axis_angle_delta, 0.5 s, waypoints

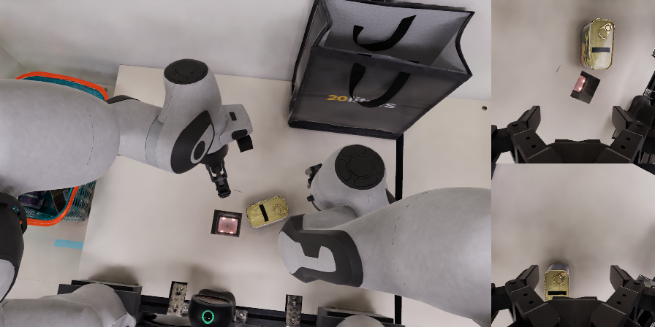R 285 -177 317, 0 0 -100, -90 -43 0, 85. L 325 47 304, -29 -14 -95, -86 -40 32, 85. Camera 122 -35 1221, 25 3 -97, 11 -99 0

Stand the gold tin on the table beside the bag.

right position: -0.4 6.4 -3.1; rotation: 0.03 -0.24 0.97 0.4
left position: 0.8 6.5 2.1; rotation: 0.40 0.58 -0.71 0.2; gripper: 8.5
